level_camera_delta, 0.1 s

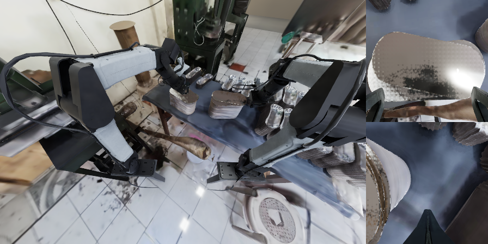R 379 436 393, 1 98 20, 99 1 -11, 0. L -23 371 473, 34 86 38, 74 1 -68, 98. Camera 545, -2 83 55, 100 2 0

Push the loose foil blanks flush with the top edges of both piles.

R489496462507498499500 L528509530498498502501
